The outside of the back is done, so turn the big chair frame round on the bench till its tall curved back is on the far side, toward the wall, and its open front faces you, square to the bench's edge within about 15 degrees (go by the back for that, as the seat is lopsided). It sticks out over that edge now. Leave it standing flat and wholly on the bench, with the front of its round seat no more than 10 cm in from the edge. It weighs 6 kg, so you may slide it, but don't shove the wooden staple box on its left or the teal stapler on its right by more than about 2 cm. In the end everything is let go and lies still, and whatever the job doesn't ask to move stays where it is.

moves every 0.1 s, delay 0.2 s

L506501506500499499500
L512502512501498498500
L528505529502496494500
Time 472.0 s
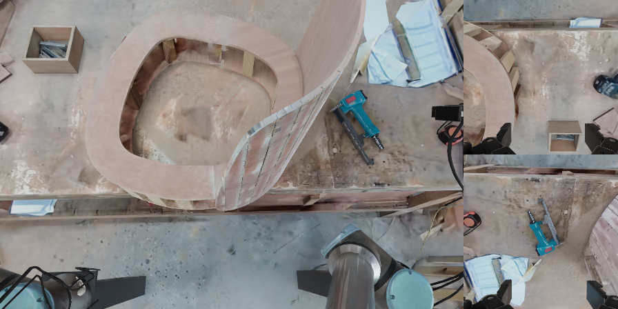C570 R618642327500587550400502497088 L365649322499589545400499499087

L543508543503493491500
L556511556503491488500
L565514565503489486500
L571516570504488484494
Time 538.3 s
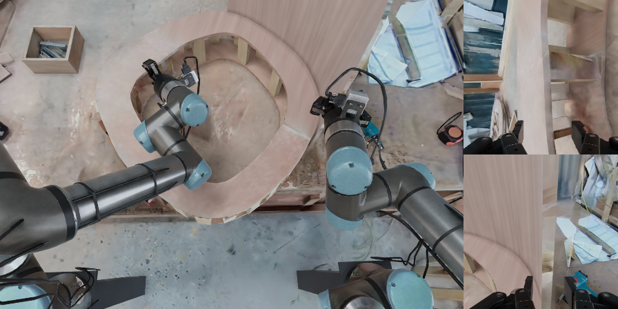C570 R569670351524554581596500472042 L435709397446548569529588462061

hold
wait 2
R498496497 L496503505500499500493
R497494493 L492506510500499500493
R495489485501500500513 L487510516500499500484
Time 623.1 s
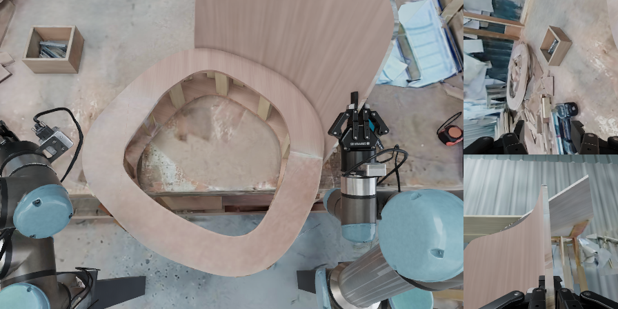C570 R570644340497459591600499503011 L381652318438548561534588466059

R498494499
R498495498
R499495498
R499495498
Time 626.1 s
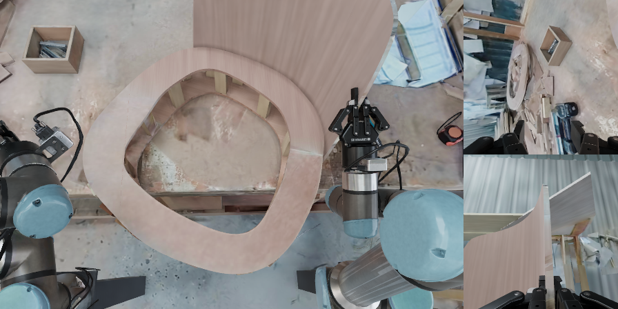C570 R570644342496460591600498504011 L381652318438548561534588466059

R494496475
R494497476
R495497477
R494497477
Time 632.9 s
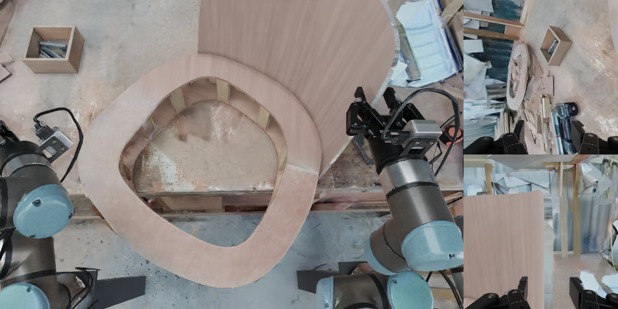C570 R568627330501524597600500499053 L381652318438548561534588466059

R499500501
R499500501500500500478
R500500501500500500491
R500500501500500500490
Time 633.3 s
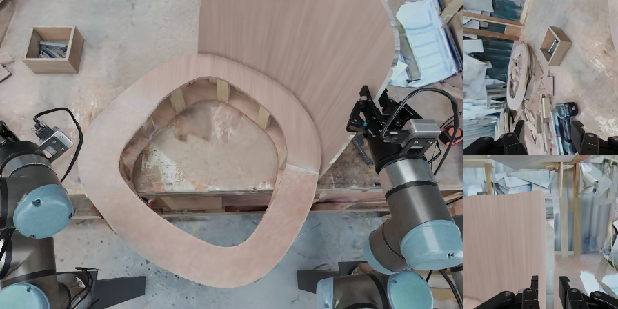C570 R568627331500524597600500500027 L381652318438548561534588466059

R500500500500500500491
R500500500500500500493
R500500500500500500495
R500500500500500500495
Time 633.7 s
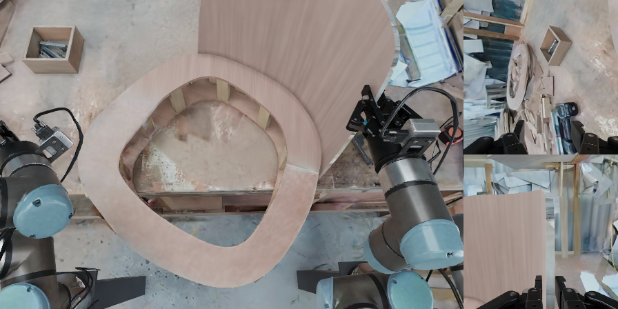C570 R568627331500524597600500500018 L381652318438548561534588466059

R500500500500500500495
R500499500500500500495
hold
R500500500500500500495
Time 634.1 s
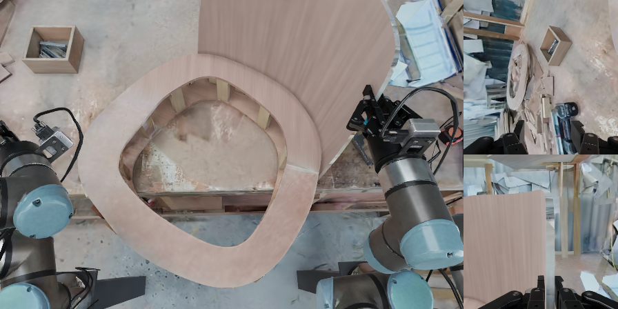C570 R568627331500524597600500500013 L381652318438548561534588466059

R500500500500500500495
R500500500500499500490
R500500500500499500490
R499500500500499500490
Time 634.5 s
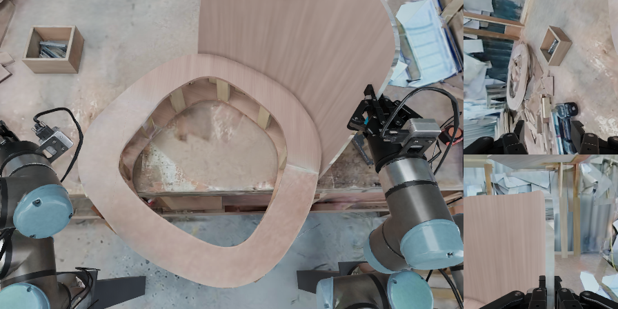C570 R568627331501524597600500499010 L381652318438548561534588466059

R499499500
R499498499
R499498499
R498497499
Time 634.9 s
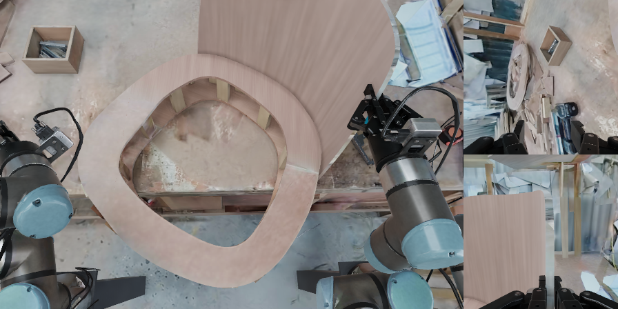C570 R568627331500524597600500500010 L381652318438548561534588466059

R498496499
R498496499
R498495499
R498494499
R497494499
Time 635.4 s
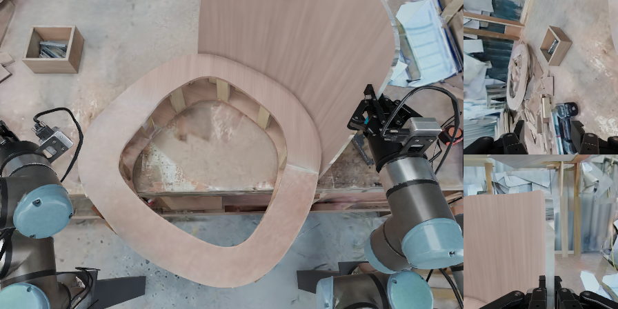C570 R568627331500525597600500500010 L381652318438548561534588466059

R497493499502500500490
R497493498
R497492498
R497492499
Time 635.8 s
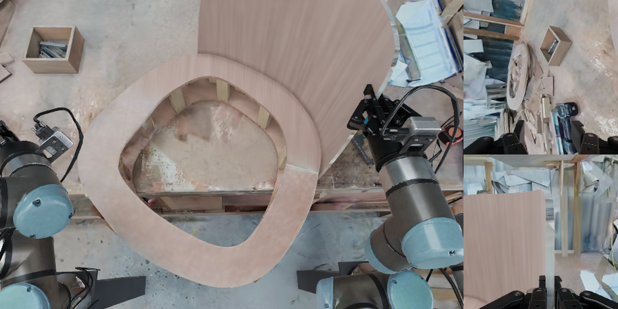C570 R568627331500525597600500500010 L381652318438548561534588466059

R496491499
R496490499
R496489499
R496489499
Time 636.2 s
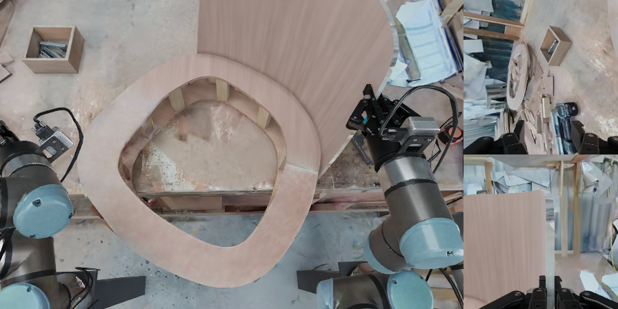C570 R567627331501525597600499499010 L381652318438548561534588466059

R496489499
R496489499
R496489500
R496489500502499499490
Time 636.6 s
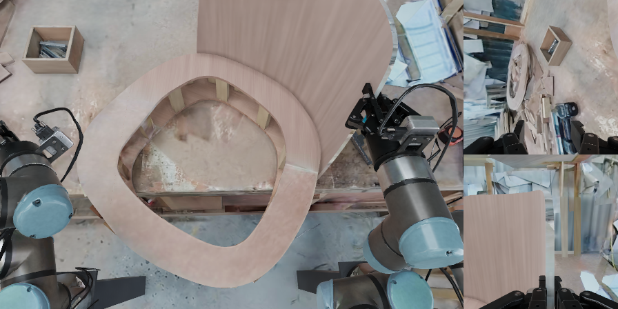C570 R567626331501525597600499499010 L381652318438548561534588466059

R496489500
R496489499
R496489499
R496490499
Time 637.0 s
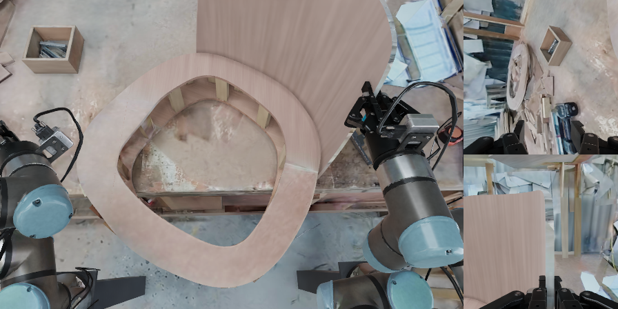C570 R566625331501525597600499500010 L381652318438548561534588466059

R497490499
R497491499
R498491499
R498492499
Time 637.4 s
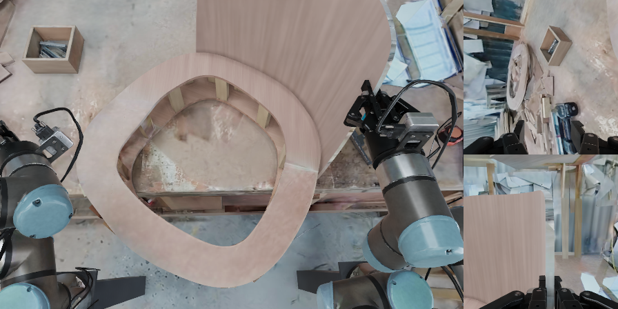C570 R566624331500525597600498500010 L381652318438548561534588466059

R498492499
R499493498
R499493498
R499493498
R499493498
R499493498
R499493498
R499493499
R499493499
R499493499
R499493499
R499493499
R499493499
R499493500
R498493500
R498493502
R498493502
R499492503
R499492504502499500490
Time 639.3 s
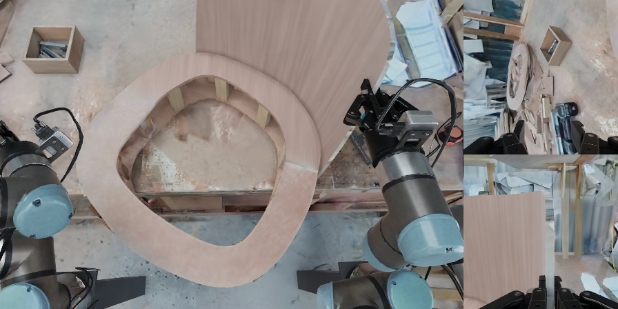C570 R565624332501525597600498500010 L381652318438548561534588466059

R499492504
R499492505
R499492505502498500490
R499492505
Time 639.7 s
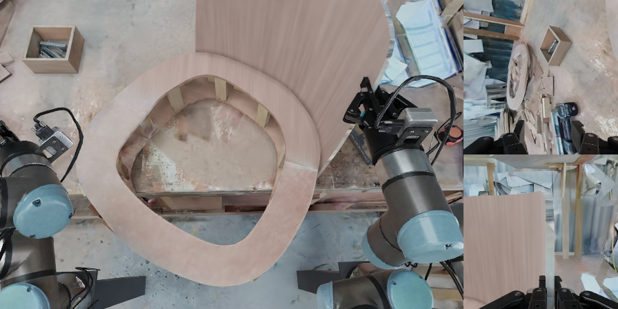C570 R565624333500525597600498500010 L381652318438548561534588466059

R499492504
R499492504
R499492504
R499492505502498500490
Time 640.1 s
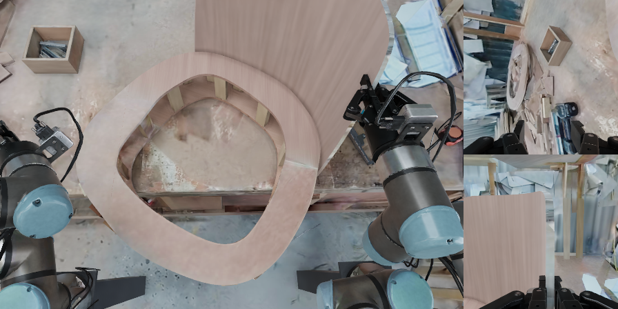C570 R565624335499525597600498501010 L381652318438548561534588466059

R499492505
R499492505
R499492505
R499492504
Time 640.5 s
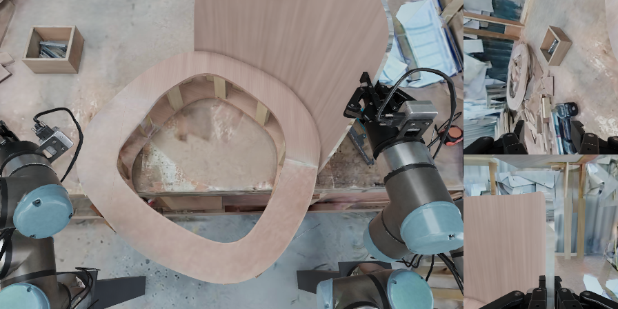C570 R565624336499525597600498502010 L381652318438548561534588466059

R499492504502498501490
R500492504
R499492505
R499492505
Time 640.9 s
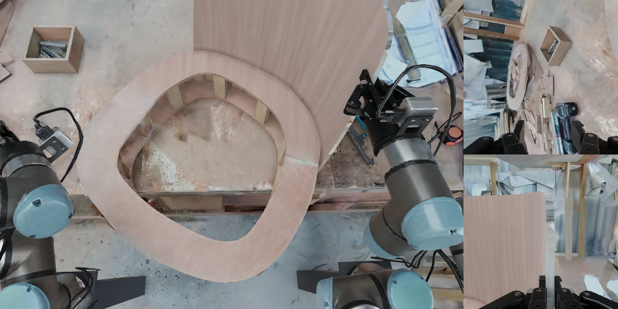C570 R565624337498525597600498503010 L381652318438548561534588466059

R499492505
R499492505
R499492505502498500490
R499492505
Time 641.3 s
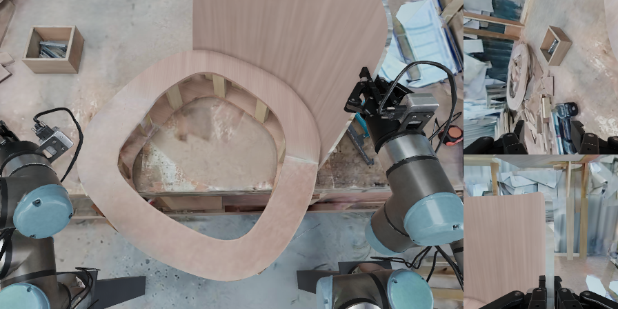C570 R566624339497525597600498504010 L381652318438548561534588466059

R499492504502498500490
R499492504
R499492504
R499492504
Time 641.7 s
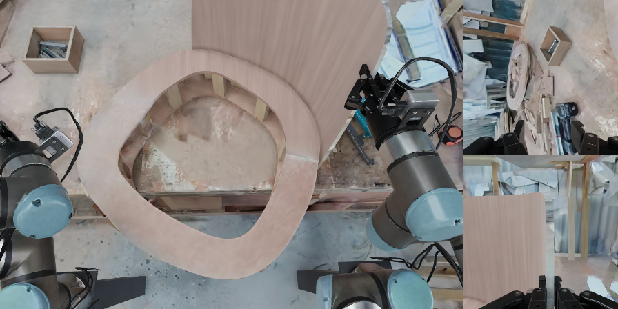C570 R566624340496525597600498505010 L381652318438548561534588466059

R499492505503498500490
R499492505503498500490
R499492505503498500490
R499492504
